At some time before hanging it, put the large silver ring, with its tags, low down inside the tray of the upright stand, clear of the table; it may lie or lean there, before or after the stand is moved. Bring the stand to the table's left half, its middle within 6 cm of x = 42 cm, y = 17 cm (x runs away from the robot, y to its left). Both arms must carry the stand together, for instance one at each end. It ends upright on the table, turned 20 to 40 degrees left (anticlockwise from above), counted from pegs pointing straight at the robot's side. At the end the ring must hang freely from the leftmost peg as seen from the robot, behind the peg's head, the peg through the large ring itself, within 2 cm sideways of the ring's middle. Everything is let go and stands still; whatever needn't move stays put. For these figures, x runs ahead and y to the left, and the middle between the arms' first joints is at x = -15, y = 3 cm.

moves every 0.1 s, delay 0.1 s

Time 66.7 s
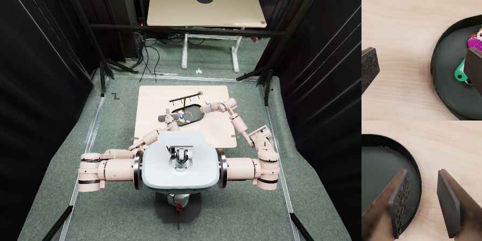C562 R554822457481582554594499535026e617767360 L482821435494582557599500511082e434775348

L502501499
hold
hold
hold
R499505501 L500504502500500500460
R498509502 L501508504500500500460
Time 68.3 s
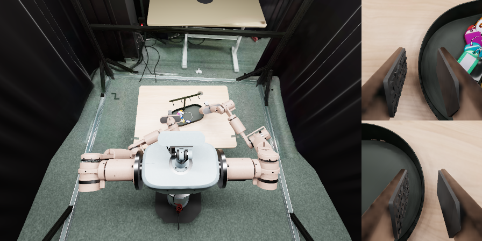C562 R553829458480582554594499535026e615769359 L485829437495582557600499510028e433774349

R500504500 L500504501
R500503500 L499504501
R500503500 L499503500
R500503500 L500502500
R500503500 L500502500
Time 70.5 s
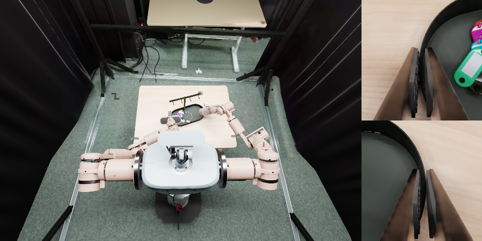C562 R553833458480582554594500534005e614770358 L485832438495582558600500509005e433774349

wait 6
R499494500 L499495500
R497488500 L498489500
R498491500 L498491500
R494495501 L493494500
R488496501 L489495499
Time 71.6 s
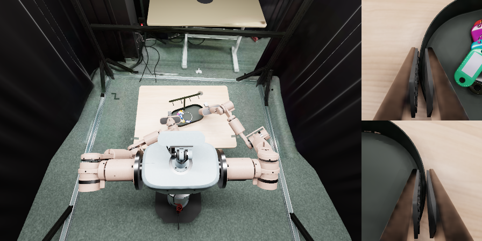C562 R553831457481582553594499535005e613769359 L484831436495582557600499509005e432775349

R485495502500499501497 L487495499500499500496
R485495501 L486496498
R486495501 L486496498
R485494501500499500497 L486496499501499500496
R489496501 L490497499
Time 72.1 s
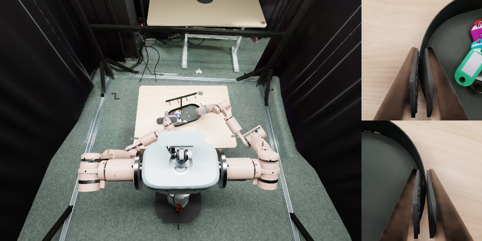C562 R546830457480582553593499537005e609769360 L478829435495582557599499510005e427777348

R489498501 L490498499
R487499501 L487499499500499501496
R485498501500499501497 L486499499
R485499501 L486499499
R485499501 L486499499500499500496
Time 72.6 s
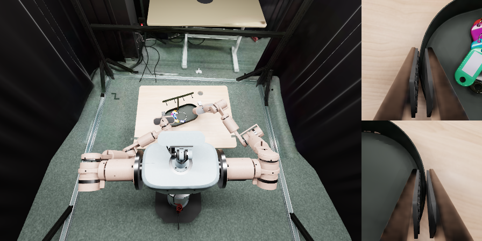C562 R540829457479582552592499538005e604768362 L472829434494582557599500512005e424779346

R484498501 L485499498
R490498501 L491499499
R489499501500499500497 L491500499500499500497
R487499501 L488500499
R485499501 L486499499501498500497
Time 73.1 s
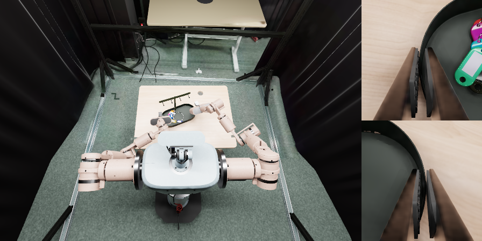C562 R533829457478583552592499540005e600767363 L466829433493582556599500513005e419781345

R484499501500499501497 L485499499
R484499501 L485499498
R485499501 L485499498
R490498500 L491499500
R490498500500500501496 L491499500500499500497
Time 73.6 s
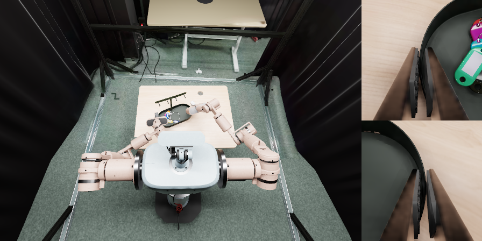C562 R526829457477583552591499541005e593766364 L459829432492582557599500515005e414782343

R487499501 L488499499
R484499501500499500496 L486499498500498500497
R484499501 L486499498e495504493
R484498501500499501497 L486499499
R484498501 L485500499500498500497
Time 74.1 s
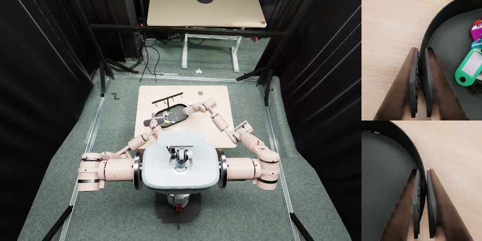C562 R520829457476583551590499543005e589765365 L453829431491582556599500517005e411784341

R491499501 L491500499
R490499501 L491499499
R487499501500499500496 L488499499
R484498501 L486499499
R484498501 L485499498501499500497
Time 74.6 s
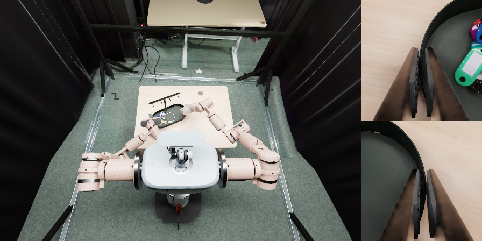C562 R514829458476583551590499544005e584763366 L448829430490582556598500518005e408785339

R484498500501499501497 L485499498
R484498500 L485500498500499500497
R490499501 L491499500e500502495
R490500501 L491501499e500503494
R487500501 L488501499500498500497
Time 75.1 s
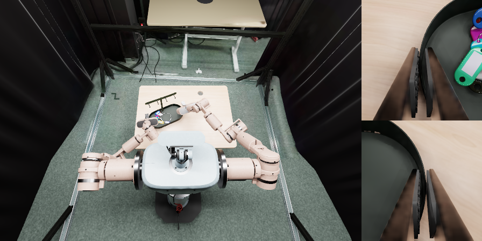C562 R507829457475582551589499545005e579761366 L442829429490582556598499519005e404786337

R486501501500499500496 L487502498
R487500501e493491506 L488501499
R488500500e494491505 L490501499
R490499501 L490500499501499501497
R491500501500499501496 L491500499
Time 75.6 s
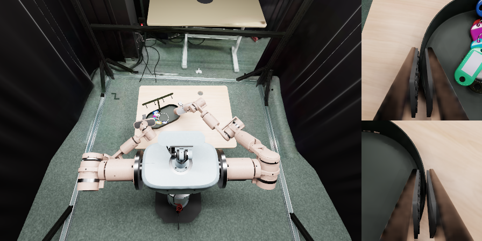C562 R502830458474582551588499547005e575758367 L436830428489582556598499521004e401787334

R491500501 L492500500
R493500501 L493500500
R494501500 L494501500
R495502500 L495502500500499500497
R495502500 L495502500
